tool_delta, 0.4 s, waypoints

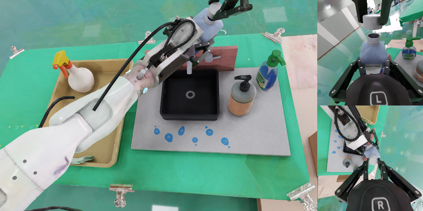R 62 352 408, -28 89 37, -12 -41 90, 32. L 42 455 459, 61 26 74, 60 47 -65, 61. Camera 700, -17 88 45, 98 19 0

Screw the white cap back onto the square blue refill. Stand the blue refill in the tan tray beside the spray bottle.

R497499519501503498468 L499500500500500500461
